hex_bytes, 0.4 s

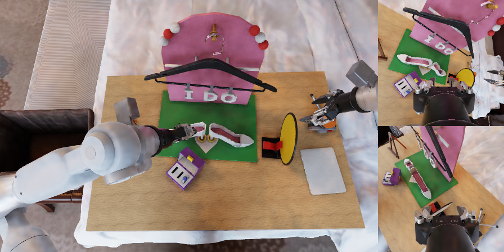R 344 730 373, -33 90 28, 63 -1 78, 74. L -16 672 280, 45 79 42, 83 -54 12, 39. Camera 1077, -2 91 41, 100 2 0

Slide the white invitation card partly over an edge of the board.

66FA128106C57E9B5C4188008008008008008009BE
